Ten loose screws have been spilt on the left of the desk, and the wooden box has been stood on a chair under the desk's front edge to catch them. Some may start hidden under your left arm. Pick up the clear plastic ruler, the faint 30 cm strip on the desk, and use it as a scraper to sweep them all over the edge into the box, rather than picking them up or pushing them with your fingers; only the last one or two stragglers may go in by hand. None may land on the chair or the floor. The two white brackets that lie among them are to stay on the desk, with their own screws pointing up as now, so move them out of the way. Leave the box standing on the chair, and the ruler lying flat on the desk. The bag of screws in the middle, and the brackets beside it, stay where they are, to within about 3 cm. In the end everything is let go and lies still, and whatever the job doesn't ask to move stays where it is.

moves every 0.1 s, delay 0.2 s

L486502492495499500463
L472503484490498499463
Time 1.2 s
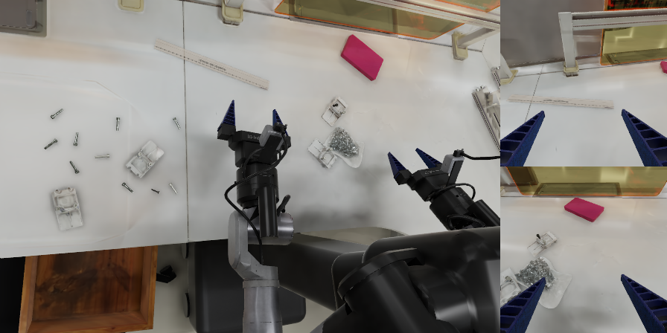C567 R692689282486557581599502515104e711627163 L581689303510525596599502490103e569642174

L457504476485496499476
L450505471481495499495
L445504469480495500500
L445503469481496500500
L445503469481496500500
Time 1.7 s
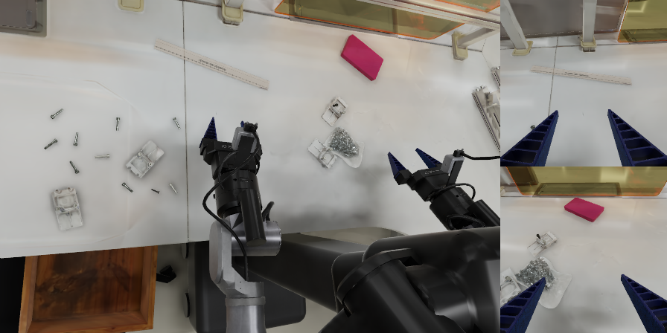C567 R692689282486557581599502515104e711627163 L563692293505548588600497496067e558634170

L445505469480496500500
L445505469480496500500
L443506468480496500500
L443506468480495500500
L442506467479495500500
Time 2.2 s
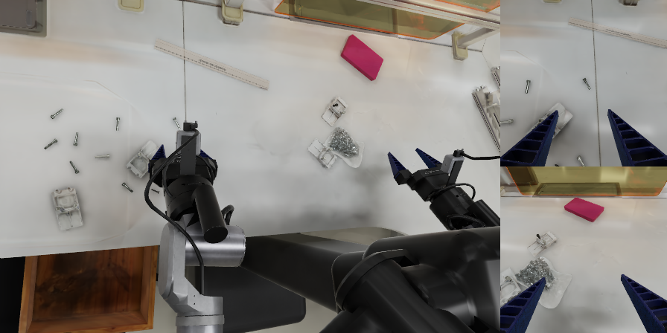C567 R692689282486557581599502515104e711627163 L535694277501576566600494505067e536613172

L442506467479495500500
L441505467479495500500
L442505467480495500500
L441505467480495500500
L444505469480495500500
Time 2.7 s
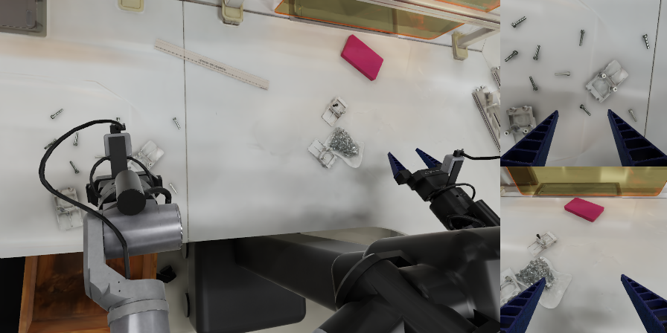C567 R692689282486557581599502515104e711627163 L505697258499595530599496516067e520594188

L446504471481495500500
L459503478486495500500
L470502484490496500500
L485501493495498500500
L495500499
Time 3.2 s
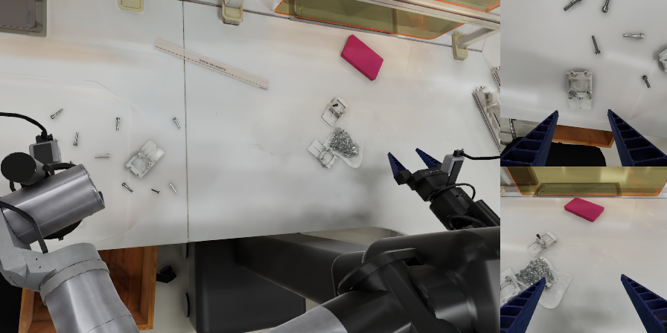C567 R692689282486557581599502515104e711627163 L482700244499600501597500523067e516594201

hold
hold
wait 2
L503510500500503500500
L507521501500505500500
L508526501500504499500
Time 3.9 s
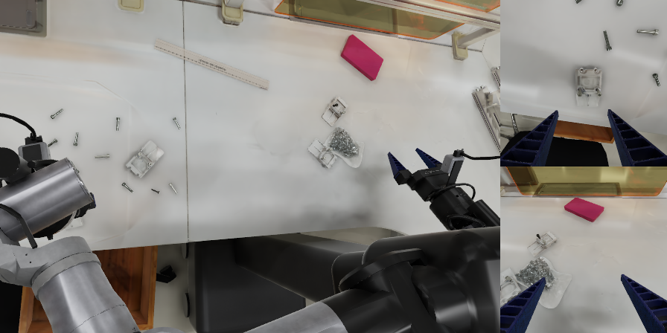C567 R692689282486557581599502515104e711627163 L481700244499600500597501523067e516596204

L505524502
L502521501
L501519501
L500511501
L500503501
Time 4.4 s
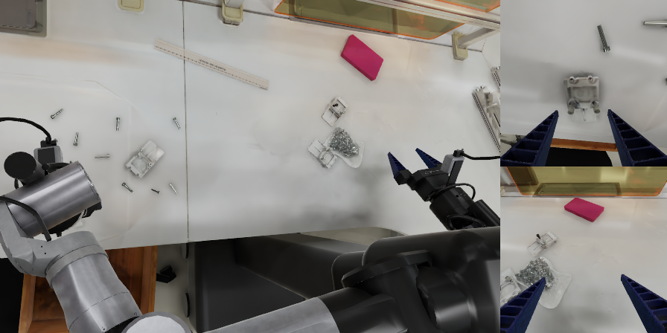C567 R692689282486557581599502515104e711627163 L484713244500600499598501519067e517604205

hold
hold
L499502500
L499503500
L500503500500500500468
L500501500500500500468
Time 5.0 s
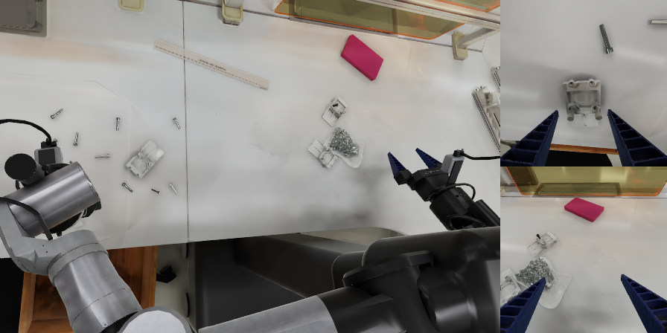C567 R692689282486557581599502515104e711627163 L483714244500600500598501519067e518606206

L500501500501500500481
L500501500501500500492
L501501500500500500492
L501501500500500500492
L501488500
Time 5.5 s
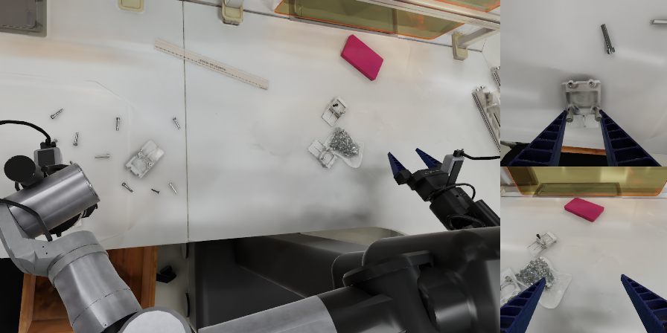C567 R692689282486557581599502515104e711627163 L483714244499600500598501519044e518606205

L501475500
L498471501
L500476499
L500487499
L500495499
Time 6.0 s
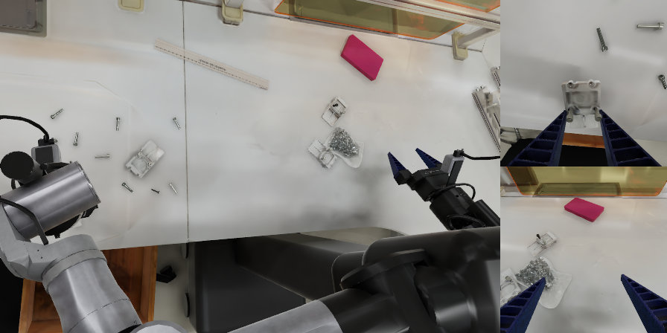C567 R692689282486557581599502515104e711627163 L483706244499600500598501519044e517600204

hold
hold
hold
hold
hold
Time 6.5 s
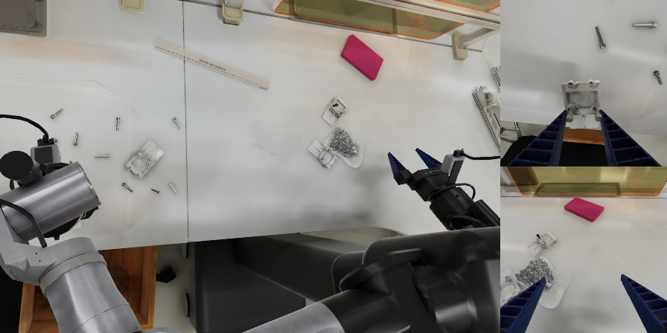C567 R692689282486557581599502515104e711627163 L484703244499600500598501519044e516597203

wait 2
L515500502500503500490
L531500504500506500490
L548500507500509500490
L558500507500511500490
L564500508500512499490
L564499507500512499490
L564499508500512499490
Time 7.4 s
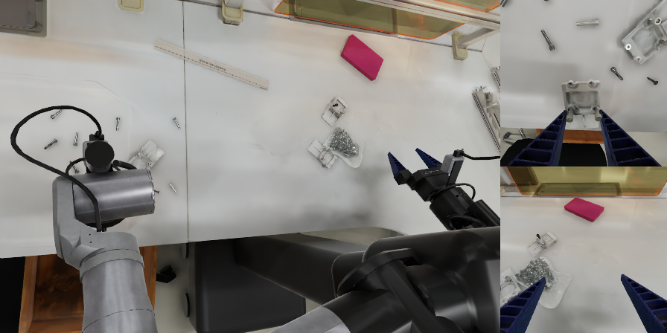C567 R692689282486557581599502515104e711627163 L507703247498600500600502505044e516592201

L564500507500512499490
L564500509500512499490
L565500508500512498490
L565499509501512498490
L565499510501512499490
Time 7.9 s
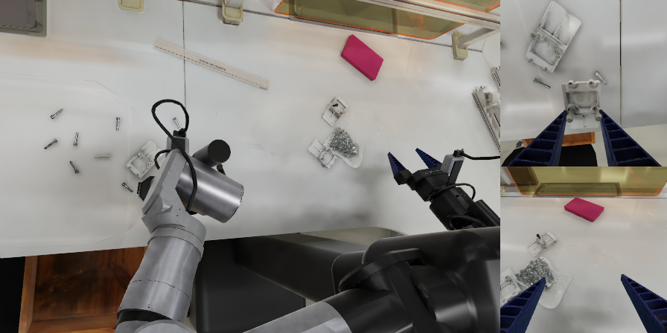C567 R692689282486557581599502515104e711627163 L535703251498600500599502488044e516595205

L566499510501512499490
L565499510501511499490
L558502509500511499490
L551505509500511499490
L532514506501506499490
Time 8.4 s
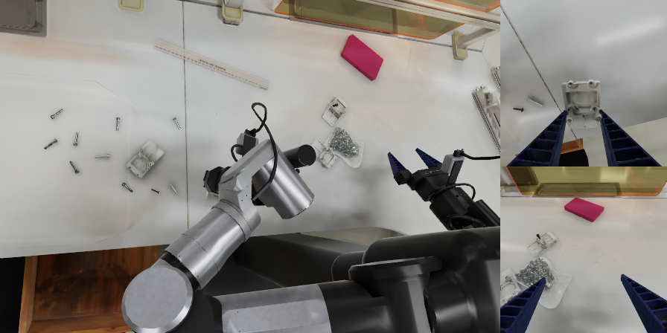C567 R692689282486557581599502515104e711627163 L566703254498600500595501469044e522617213

L517522503
L506525500e507509504
L503524500e504505503
L500513501500500500523
L501504500499500500523
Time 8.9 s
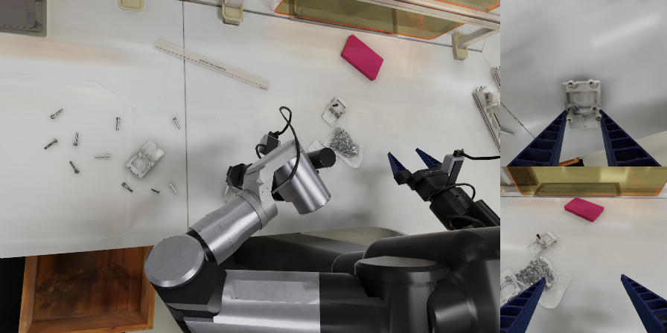C567 R692689282486557581599502515104e711627163 L578712256500600501593501462044e529629220

L501501501500501500516
hold
hold
hold
hold
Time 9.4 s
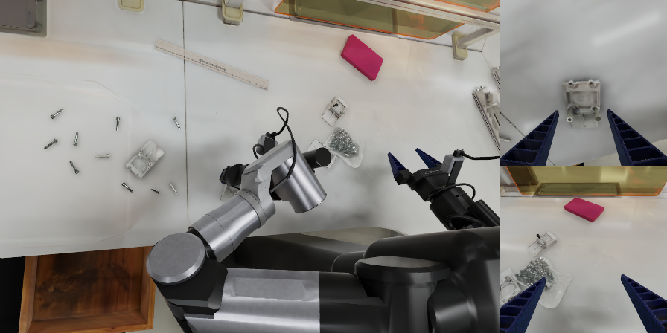C567 R692689282486557581599502515104e711627163 L578714256499600500592501462066e529629220

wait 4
L501486500
L501472500
L485468506501502500500
L471470510500505500500
L456483514500506501500
L449495517501507500500
L443500515500507501500
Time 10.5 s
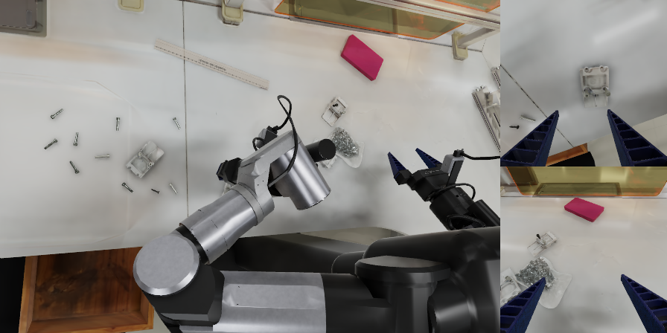C567 R692689282486557581599502515104e711627163 L568701260500600500589500455066e522618221

L442500515500507501500
L443500515500507501500
L442500515500506501500
L446500515500506501500
L448500514500506501500
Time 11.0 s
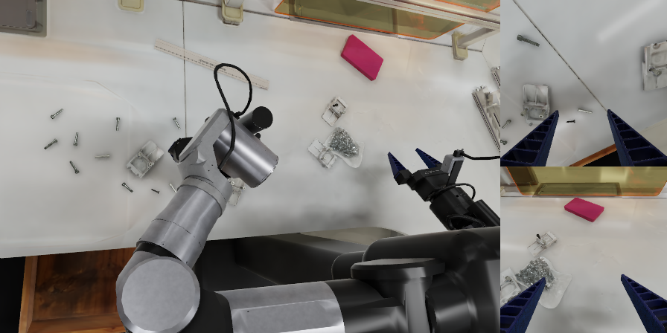C567 R692689282486557581599502515104e711627163 L543701267501600501582500442066e517603218

L461500511500504501500
L471499509500502501500
L487499505
L495499502
hold
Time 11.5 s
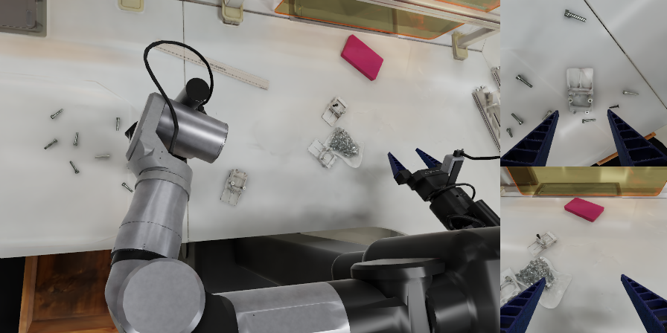C567 R692689282486557581599502515104e711627163 L523702272499600500576501435066e516599219

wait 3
L500510500500501500500
L501520500
L502524499
L501522500
L500519500
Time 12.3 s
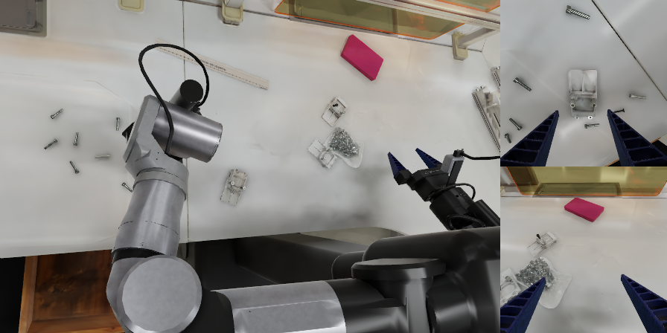C567 R692689282486557581599502515104e711627163 L523708272500600500575500434066e517603219

L500518500
L500510500
L501503500
hold
hold
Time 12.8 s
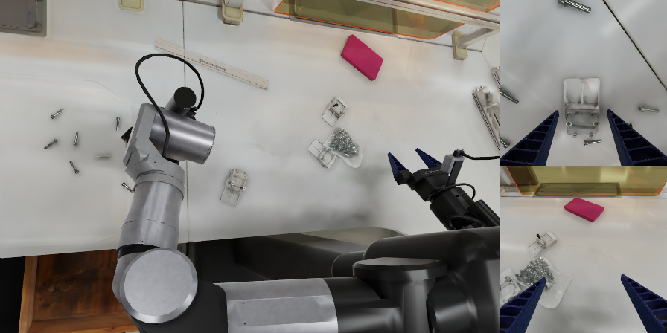C567 R692689282486557581599502515104e711627163 L523714272500600500576500435066e518609219

L500500501500501500469
L500500501500501500469
L500500500500500500481
L500500500500500500492
L500500500500500500492
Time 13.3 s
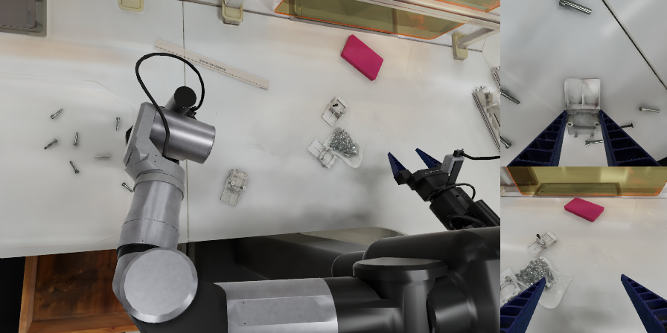C567 R692689282486557581599502515104e711627163 L523714272500600500575500434044e518608220

L500500500500500500492
L500492500
L500484500
L500482500
L500485499
L500492499
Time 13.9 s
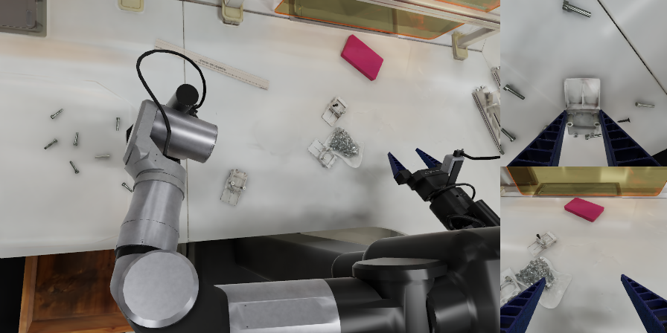C567 R692689282486557581599502515104e711627163 L523710273500600500575501434044e518606219

L499497500
hold
hold
L513499504500492500490
L526499509500484500490
L542499516501478499490
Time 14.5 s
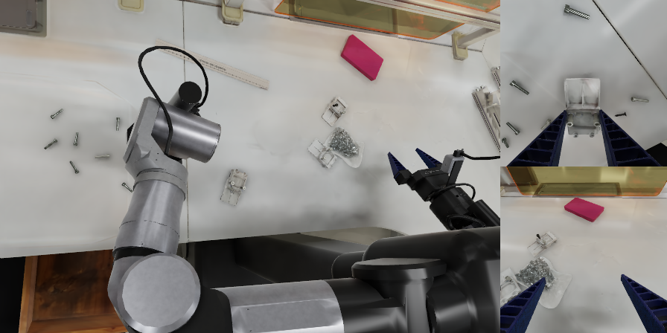C567 R692689282486557581599502515104e711627163 L524707273499600500579501439044e518606220

L548499519500472500490
L553498521500471500490
L553498522501471500490
L552498521501471499490
L552498520501471499490
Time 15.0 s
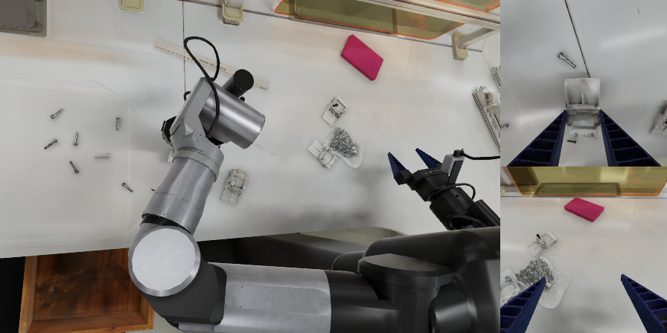C567 R692689282486557581599502515104e711627163 L548707282499600500599501486044e524618228

L551498520500471500490
L552498520500471500490
L539504516501477500490
L528510511500483500490
L514517505499491500490
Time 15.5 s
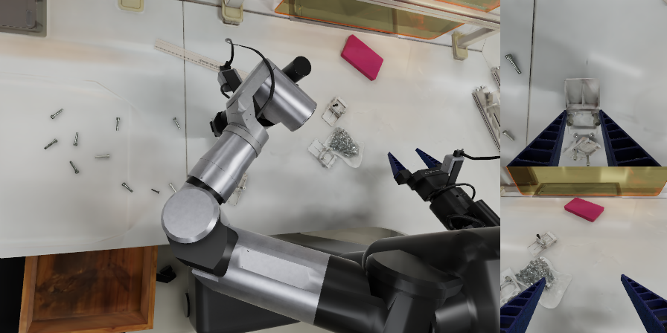C567 R692689282486557581599502515104e711627163 L573707291499600501593500537044e536630239

L507521503e506503505
L501514500500500500523e500499502
L499504500500500500523
L500499501500500500516
hold
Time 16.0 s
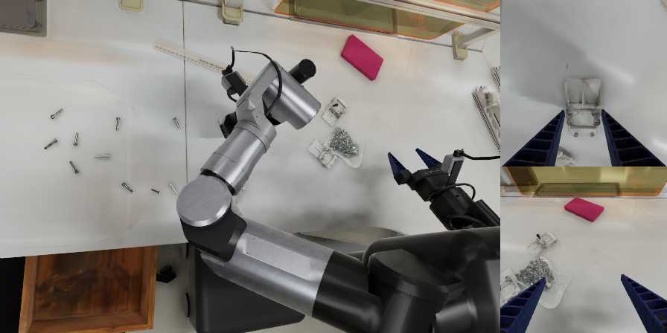C567 R692689282486557581599502515104e711627163 L577714292499600500590501544064e541634242

hold
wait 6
L500485500
L500470500
L507470516502492501480
L515477527502483501480
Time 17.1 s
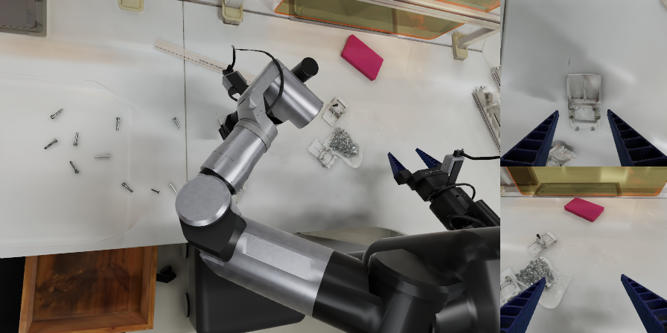C567 R692689282486557581599502515104e711627163 L576708292499600499589501545066e542633244

L523491537503477501489e522497531
L524503543503473502500e529497533
L526508543502472502500
L526508543501471502500
L525508542501472502500
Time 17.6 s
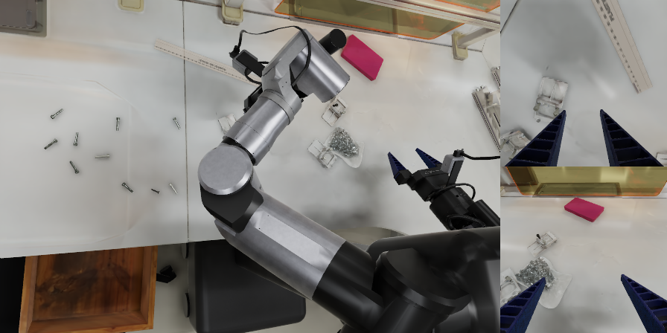C567 R692689282486557581599502515104e711627163 L586704307496600501566501575047e550631255

L523507541502473502500
L517505531502479501500
L512503522501485500500
L505502511500492500500
L502500504
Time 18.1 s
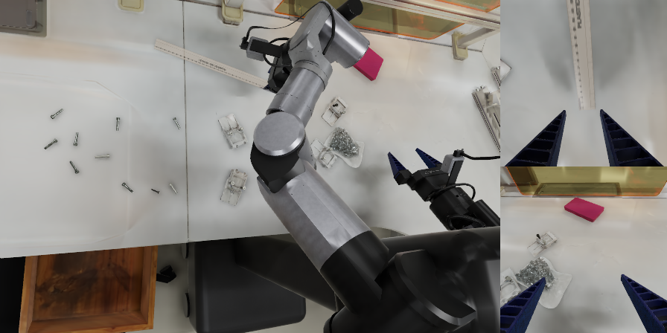C567 R692689282486557581599502515104e711627163 L597708326493600501527501596047e570629268

hold
hold
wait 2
L498508499
L494516496
L494519494
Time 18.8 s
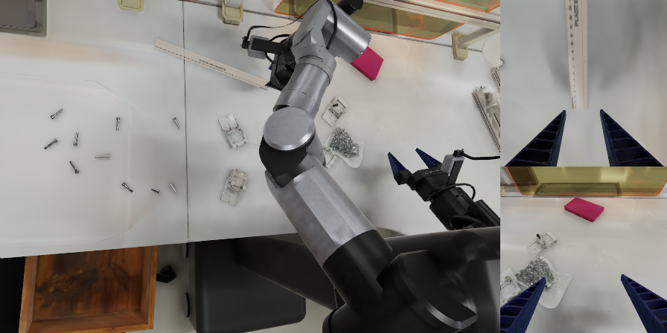C567 R692689282486557581599502515104e711627163 L598708328493600501523500597047e573628269

L497517496
L499509498
L498504498
L499501499
hold
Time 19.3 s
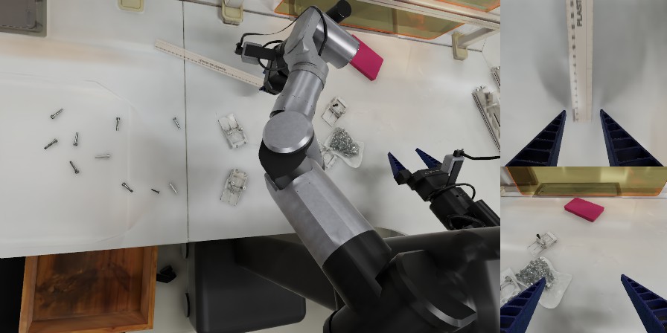C567 R692689282486557581599502515104e711627163 L597715327493600501523500597047e574630268

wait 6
L499501500
L500502500
L500503500
L501503500
L501503500
L501503500
L501502500
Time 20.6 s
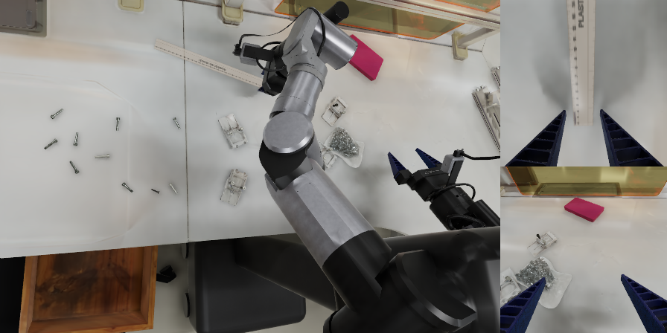C567 R692689282486557581599502515104e711627163 L596716326493600501523501597047e574630268

L501502500
L501503500
L501503500
L500500500
L500500500500500500495
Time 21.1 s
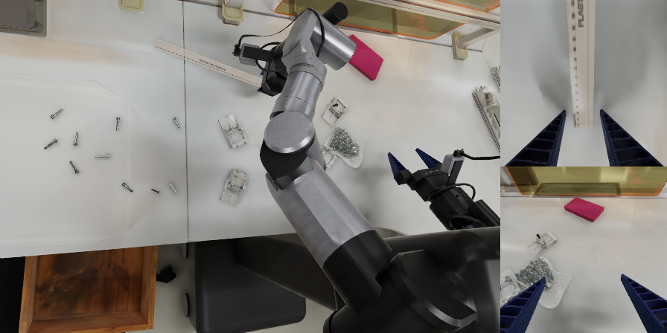C567 R692689282486557581599502515104e711627163 L596717326493600501523501597047e575630268

L500500500500500500495
hold
L500501500
L500502500
hold
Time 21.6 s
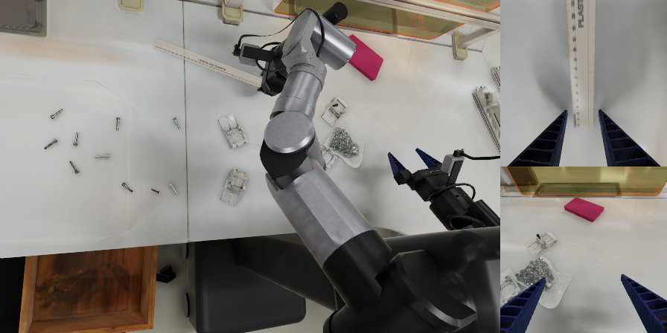C567 R692689282486557581599502515104e711627163 L596717326493600501523501597043e575630268

hold
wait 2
L500501500500500500475
L500501500500500500475
L501501500500500500485
L501501500500500500491
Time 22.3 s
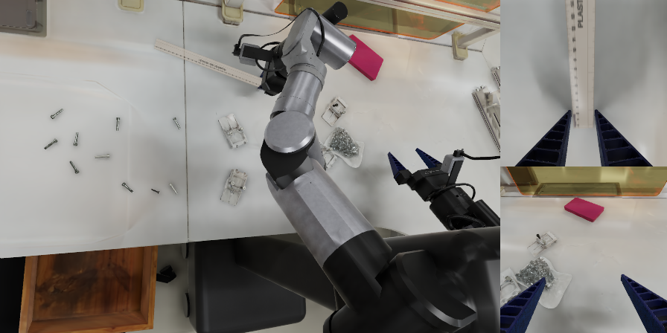C567 R692689282486557581599502515104e711627163 L596717326493600501523501597030e575630268

L501501500500500500491
L501501500500500500491
hold
hold
hold
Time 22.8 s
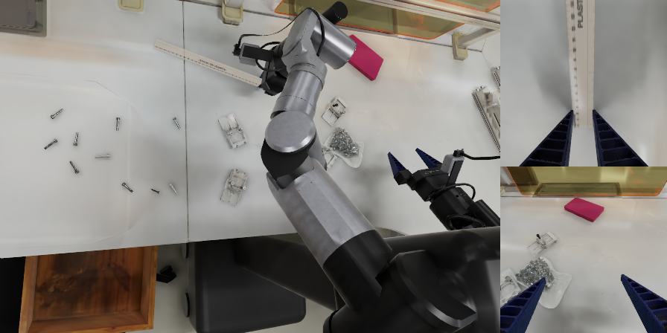C567 R692689282486557581599502515104e711627163 L596717326493600501523501597027e574630268

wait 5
L501485499
L501468499
L491463488501507499490
L481467474501513499490
L470483458500519500490
L468493452500523499490
L464500447499524499490
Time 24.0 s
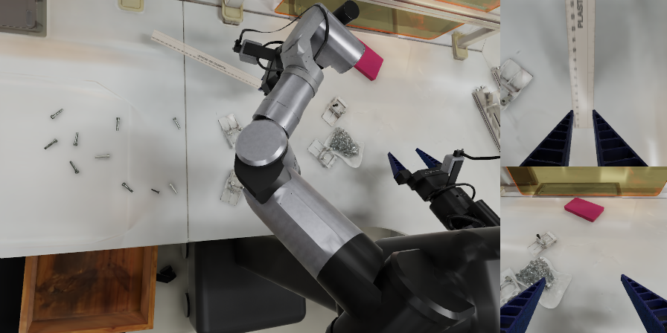C567 R692689282486557581599502515104e711627163 L590704319493600502535501594027e560630262

L464499448500524499490e445486459
L467499446500524499490e448479457
L469500443500524500490
L474500441500524500490
L476499441500524500490
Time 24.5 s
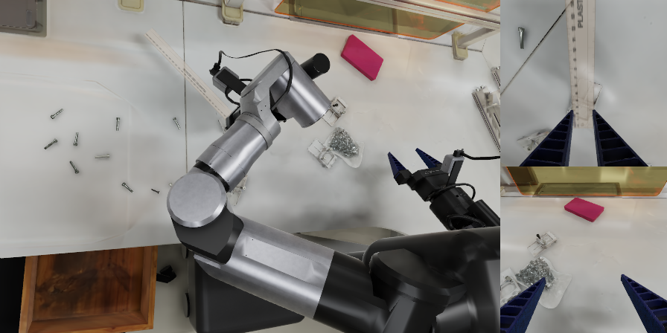C567 R692689282486557581599502515104e711627163 L570703289496600504574500567027e532624239

L480499438499524499490
L482499437499523500490
L484499437499523500490
L485499436498523500490
L486501441499522500490
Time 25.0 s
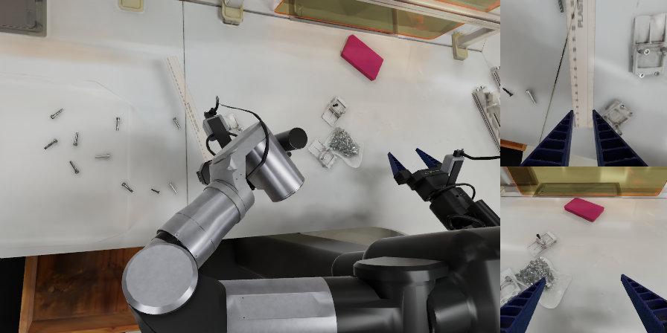C567 R692689282486557581599502515104e711627163 L560703262498600506594500533027e518608219

L488503445499521499490
L493515464498511500490
L498527483498503500490e504527482
L500528497e505534484
L498524499
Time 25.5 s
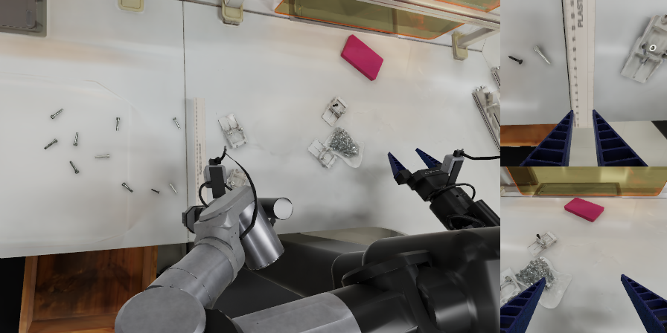C567 R692689282486557581599502515104e711627163 L555709238500600505600500502027e515594209

L498516501
L499509502
L499503501
hold
hold
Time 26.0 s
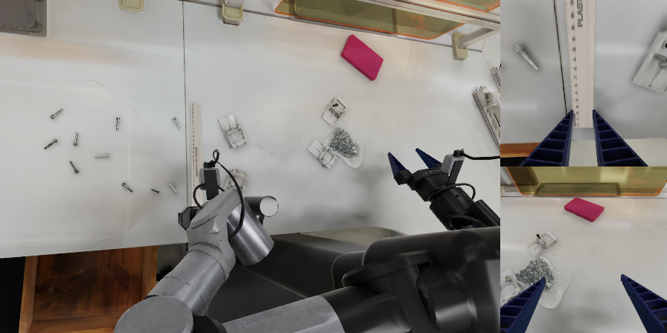C567 R692689282486557581599502515104e711627163 L554717238500600505600500502027e517602205

hold
L489499500
L478498500
L472499500
L473500500
L472500500499499501490
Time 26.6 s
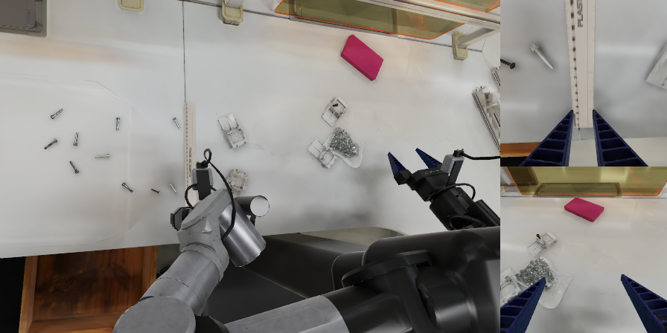C567 R692689282486557581599502515104e711627163 L549716238500600505600500502027e516598206

L472499501
L472499501
L473500500
L472500499
L472500499
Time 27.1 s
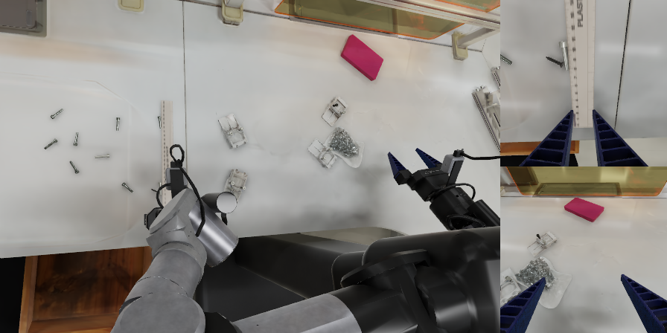C567 R692689282486557581599502515104e711627163 L534716238500600504600500503027e515590209

L472500499
L472500500499500500490
L473500501
L474500502
L486500501
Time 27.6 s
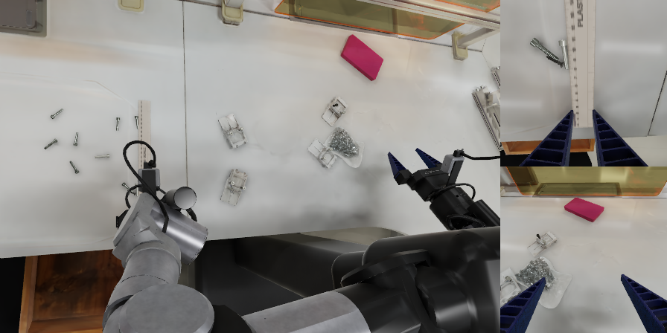C567 R692689282486557581599502515104e711627163 L521716237500600503600500502027e515585211

L495499502
L500500502
L501500502
L501500502
L501500502
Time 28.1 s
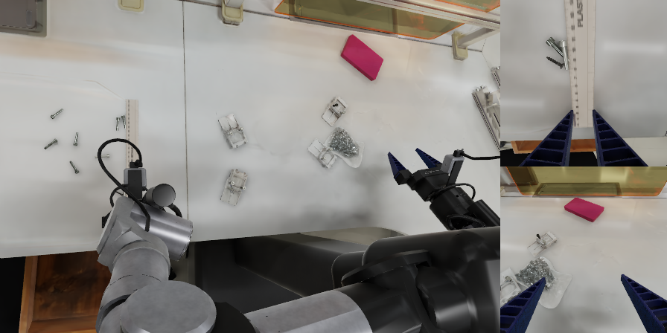C567 R692689282486557581599502515104e711627163 L517716236499600503600501503027e515585212

L501500502
hold
hold
hold
hold
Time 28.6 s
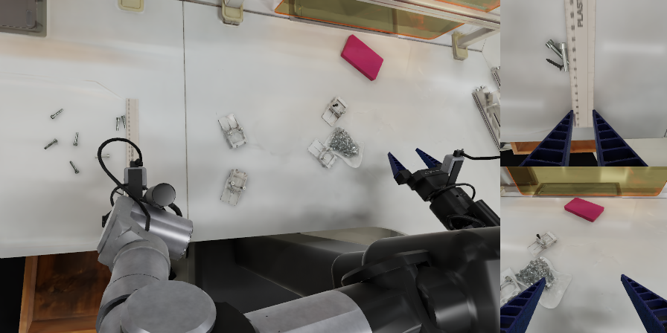C567 R692689282486557581599502515104e711627163 L517716237500600503600500503027e515584212

L510495500
L520491500
L517482509499494500490
L508475519499488500490
L503483537500480500490
L505495546500473500490
L505499553501470500490
